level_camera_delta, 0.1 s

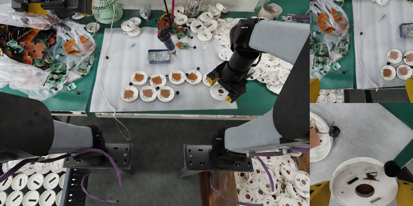R 232 497 300, 0 100 -1, 57 -1 -82, 65. L -212 246 369, 3 88 48, 100 -1 -4, 93. Camera 768, 0 89 45, 100 0 0

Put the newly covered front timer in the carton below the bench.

R526495484500501500486 L500500500
